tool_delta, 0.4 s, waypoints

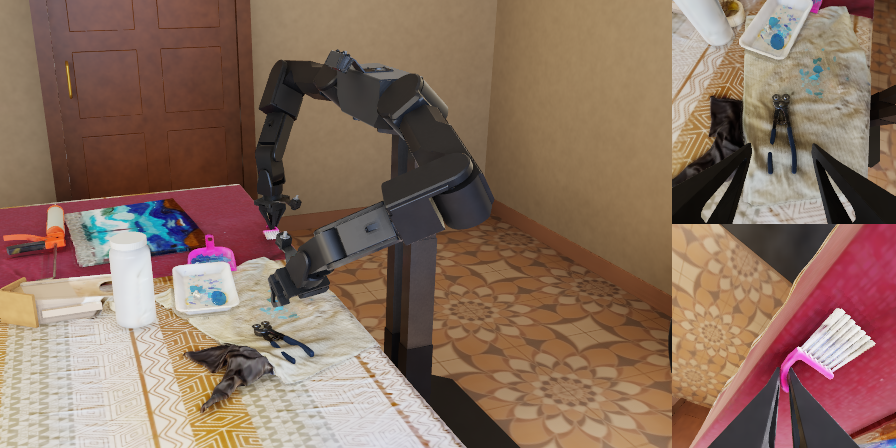R -197 783 2131, 0 100 -1, -55 -1 -83, 10. L -100 673 1390, -38 77 52, 80 -1 59, 67. Base. Camera 805, 0 34 94, 100 0 0

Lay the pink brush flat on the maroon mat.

R499500502500500500513 L500500500500500500501
